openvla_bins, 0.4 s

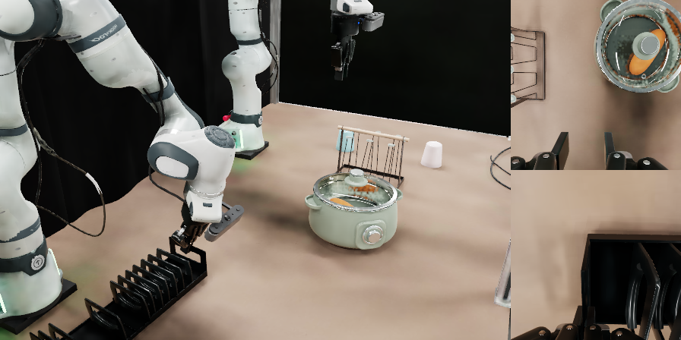R -174 196 1211, -29 76 58, -54 37 -76, 4. L 247 -276 1379, 0 91 42, -47 37 -80, 36. Camera 761, 0 -91 -42

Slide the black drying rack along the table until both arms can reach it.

151 111 163 127 126 126 0 128 128 128 128 128 128 104
